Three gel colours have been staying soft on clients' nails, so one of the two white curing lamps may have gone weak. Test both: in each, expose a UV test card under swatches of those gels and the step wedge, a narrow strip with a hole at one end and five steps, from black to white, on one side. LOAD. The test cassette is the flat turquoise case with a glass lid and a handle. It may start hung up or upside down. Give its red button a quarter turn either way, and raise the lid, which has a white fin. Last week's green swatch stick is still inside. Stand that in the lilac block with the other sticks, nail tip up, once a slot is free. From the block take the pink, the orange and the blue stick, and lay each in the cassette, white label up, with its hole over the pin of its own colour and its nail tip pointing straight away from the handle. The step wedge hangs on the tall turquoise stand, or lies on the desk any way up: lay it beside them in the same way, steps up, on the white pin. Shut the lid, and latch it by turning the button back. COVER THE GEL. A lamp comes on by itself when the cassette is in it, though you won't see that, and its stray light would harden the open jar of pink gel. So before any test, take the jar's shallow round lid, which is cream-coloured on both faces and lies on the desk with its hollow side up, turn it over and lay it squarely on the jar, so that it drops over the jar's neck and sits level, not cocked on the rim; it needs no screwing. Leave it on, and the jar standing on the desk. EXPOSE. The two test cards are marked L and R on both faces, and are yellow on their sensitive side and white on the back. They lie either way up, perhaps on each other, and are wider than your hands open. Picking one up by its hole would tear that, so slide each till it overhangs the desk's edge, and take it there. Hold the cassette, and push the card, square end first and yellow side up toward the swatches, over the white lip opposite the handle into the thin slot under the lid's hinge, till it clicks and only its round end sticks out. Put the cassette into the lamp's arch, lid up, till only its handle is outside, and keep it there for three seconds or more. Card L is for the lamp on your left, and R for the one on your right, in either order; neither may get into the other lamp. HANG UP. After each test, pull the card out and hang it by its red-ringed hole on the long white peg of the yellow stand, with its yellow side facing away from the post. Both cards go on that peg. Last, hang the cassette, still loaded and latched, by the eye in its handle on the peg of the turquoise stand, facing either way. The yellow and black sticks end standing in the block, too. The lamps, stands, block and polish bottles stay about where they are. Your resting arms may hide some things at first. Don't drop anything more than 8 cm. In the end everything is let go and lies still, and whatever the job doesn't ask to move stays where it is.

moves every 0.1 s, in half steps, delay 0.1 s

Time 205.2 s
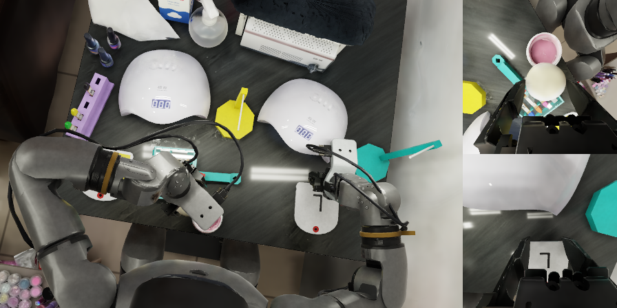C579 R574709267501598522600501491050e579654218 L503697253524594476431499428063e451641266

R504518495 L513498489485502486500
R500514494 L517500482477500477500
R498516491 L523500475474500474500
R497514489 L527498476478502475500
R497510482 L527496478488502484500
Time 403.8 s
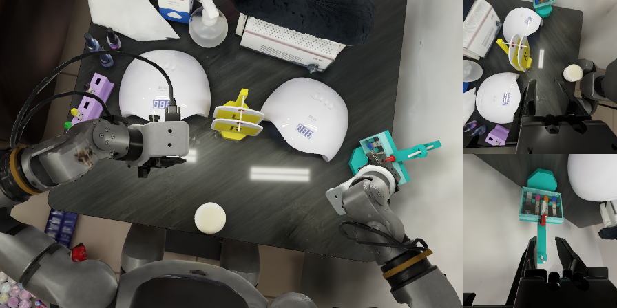C579 R593670270561570539445501584029e582622211 L500667275566575504505501400028e433635253

R488496492
R489496495
R489496495
R489496495
R489496495
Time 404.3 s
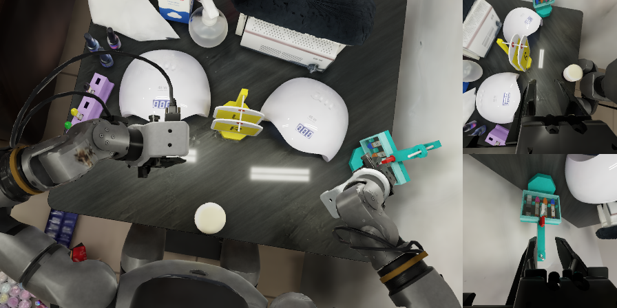C579 R591669269561570539445501584029e581621211 L500667275566575504505501400028e433635253

R491496493
R491498493
R491498493
R489498495
R489498495
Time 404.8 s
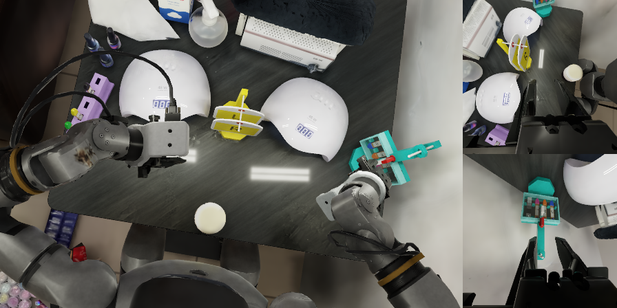C579 R588669267561570538445501584029e581621211 L500667275566575504505501400028e433635253

R489498495
R489498495
R493498496
R494500498
hold
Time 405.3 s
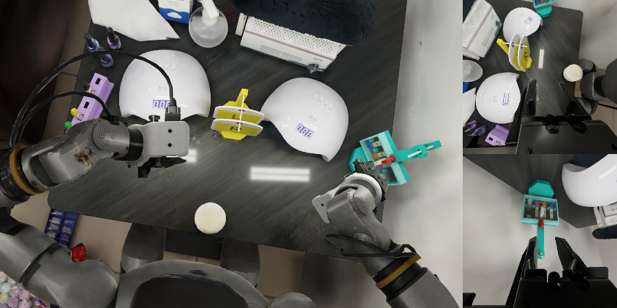C579 R587668266560570538446501584029e581621211 L500667275566575504505501400028e433635253

hold
hold
hold
hold
hold
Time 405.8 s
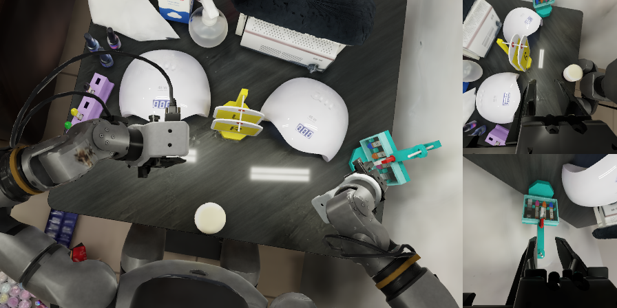C579 R586668266561570538446501584029e581621211 L500667275566575504505501400028e433635253

hold
hold
hold
hold
hold
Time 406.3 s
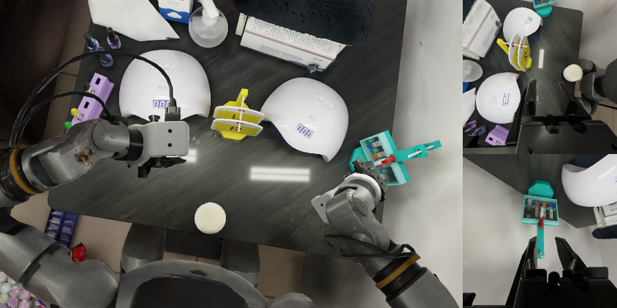C579 R586668266561570538446501584029e581621211 L500667275566575504505501400028e433635253

hold
hold
hold
hold
hold
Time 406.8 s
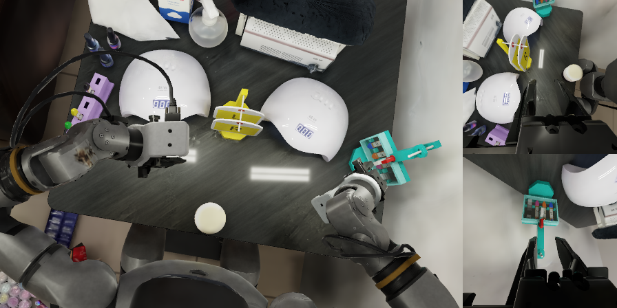C579 R586668266561570538446501584029e581621211 L500667275566575504505501400028e433635253

hold
hold
hold
hold
hold
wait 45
done
